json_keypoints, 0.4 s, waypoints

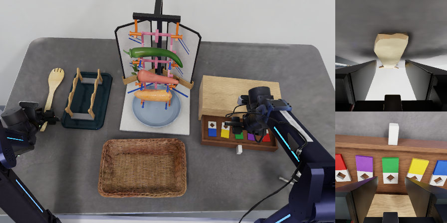R 352 -289 84, 20 0 -98, 1 100 0, 41. L 448 461 13, 83 4 -56, -5 100 1, 39. Camera -3 5 860, 48 -3 -88, 2 -100 4
{"right": {"points": [328.2, -289.0, 201.7, 351.8, -319.8, 84.1, 352.6, -259.0, 84.1]}, "left": {"points": [349.1, 456.3, 79.6, 447.1, 490.9, 12.7, 449.8, 431.6, 12.4]}}

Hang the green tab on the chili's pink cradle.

{"right": {"points": [329.6, -289.0, 167.1, 353.9, -320.2, 49.6, 354.7, -258.6, 49.6]}, "left": {"points": [341.8, 443.5, 156.1, 440.8, 478.1, 90.5, 443.2, 418.3, 90.0]}}
